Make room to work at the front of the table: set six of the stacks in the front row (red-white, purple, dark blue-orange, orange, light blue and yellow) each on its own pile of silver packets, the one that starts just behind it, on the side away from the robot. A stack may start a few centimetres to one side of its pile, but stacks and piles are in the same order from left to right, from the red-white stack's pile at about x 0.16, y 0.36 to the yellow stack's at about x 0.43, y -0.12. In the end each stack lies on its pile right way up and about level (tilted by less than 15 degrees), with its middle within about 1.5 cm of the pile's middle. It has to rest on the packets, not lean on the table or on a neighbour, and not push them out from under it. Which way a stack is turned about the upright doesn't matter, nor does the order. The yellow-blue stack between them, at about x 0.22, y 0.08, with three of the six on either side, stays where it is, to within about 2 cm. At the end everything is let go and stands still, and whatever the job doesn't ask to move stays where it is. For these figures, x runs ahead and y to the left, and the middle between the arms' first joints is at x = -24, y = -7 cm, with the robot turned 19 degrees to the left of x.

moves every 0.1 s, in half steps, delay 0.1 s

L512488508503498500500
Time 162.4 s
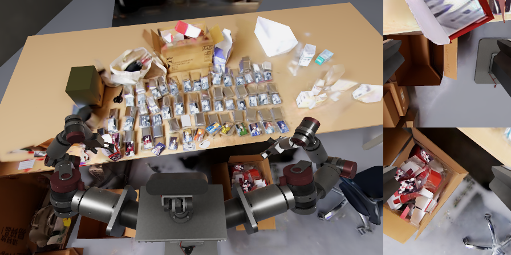C561 R601777367497595531574482565083e651734330 L370778359500600500600500504083e333730332

L519474521507496502500
L536460532513496503489e513456536
L548454541517494502489e515444542
L549448548520494502492
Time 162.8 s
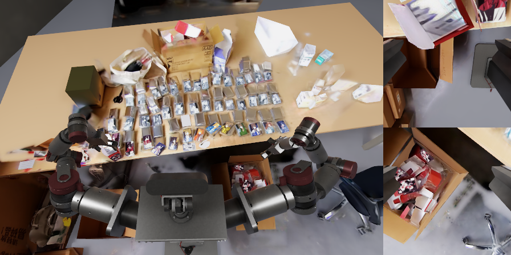C561 R601777367497595531574482565083e651734330 L378772364499600506600501508073e337725338

L552450548518494503500
L532468531513498503500e521464529
L509486511e497476505
L493494503
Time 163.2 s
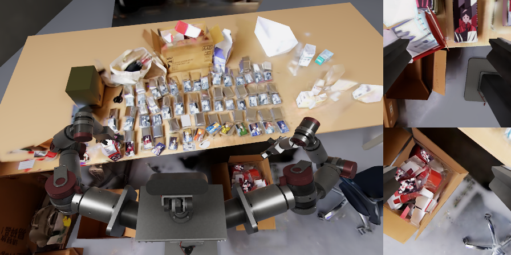C561 R601777367496595531574482565083e651734330 L385766369497599514599501510072e342719344

L495496504
L495496504
L495496504
L497498503
hold
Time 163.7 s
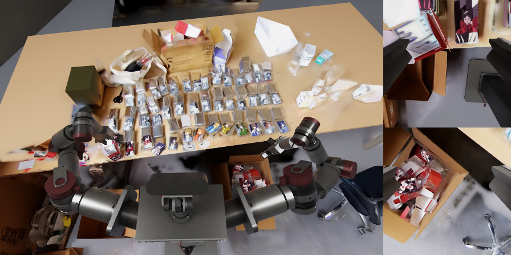C561 R601777367496595531574482565083e651734330 L385766369497599515599501510072e341718344

L504502505e504500502
L515514516501494502500e515506509
L529532533505488503500e528512513
L544546545509486505500e542520517
L554558551511484507500e552526520
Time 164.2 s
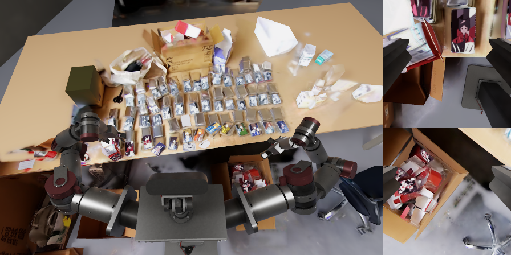C561 R601777367496595531574482565083e651734330 L389771376493598519598503519072e346720346

L564564557516486507500e561530518
L570566559521490507500e565532514
L578564555522494505500e568534512
L581558550525498506500e567534507
